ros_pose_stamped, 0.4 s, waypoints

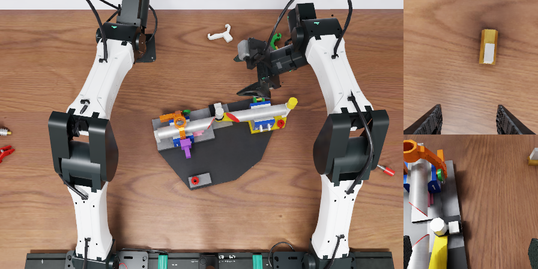R 452 -74 158, -3 80 -60, 100 4 0, 94. L 547 199 118, 46 12 -88, 11 -99 -7, 44. Camera 41 24 908, 32 0 -95, 0 -100 0
right_pose: {position: {x: 0.4522, y: -0.0740, z: 0.1576}, orientation: {x: -0.619, y: -0.645, z: -0.312, w: 0.322}}
right_gripper: {position: 0.0942}
left_pose: {position: {x: 0.5472, y: 0.1989, z: 0.1181}, orientation: {x: -0.969, y: -0.043, z: -0.239, w: 0.049}}
left_gripper: {position: 0.0442}

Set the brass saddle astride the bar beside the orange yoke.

right_pose: {position: {x: 0.4522, y: -0.0739, z: 0.1576}, orientation: {x: -0.619, y: -0.645, z: -0.313, w: 0.322}}
right_gripper: {position: 0.0950}
left_pose: {position: {x: 0.5738, y: 0.1817, z: 0.0959}, orientation: {x: -0.966, y: -0.018, z: -0.257, w: 0.006}}
